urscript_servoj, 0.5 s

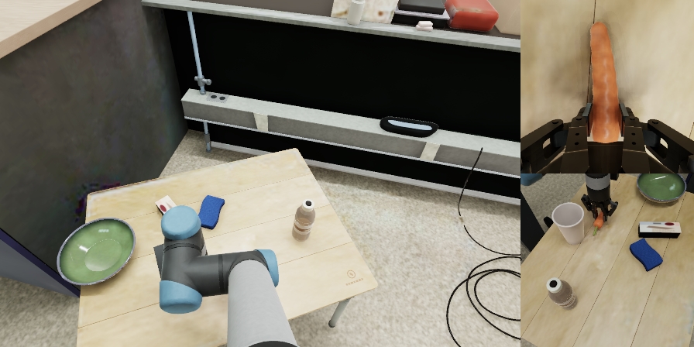R joints -175 -72 121 -139 -90 -108, 478 179 33, 1 0 -100, 92 39 1, 28. Camera 163 40 825, 66 -4 -75, -3 -100 3
servoj([-3.0499, -1.2542, 2.1041, -2.4236, -1.5705, -1.8769])
rq_move(170)

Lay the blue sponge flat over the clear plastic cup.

servoj([-3.0480, -1.2536, 2.0999, -2.4088, -1.5693, -1.8796])
rq_move(82)
